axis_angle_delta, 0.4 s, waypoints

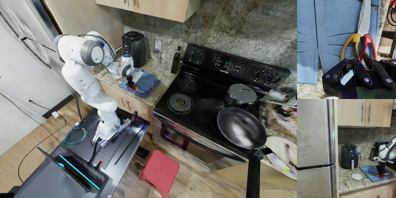R 380 20 38, 0 0 -100, -100 5 0, 22. Camera -260 -488 881, 54 27 -80, 44 -90 -1

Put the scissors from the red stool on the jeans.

position: 0.0 -0.4 -0.7; rotation: -0.12 0.13 -0.98 1.0; gripper: 3.4
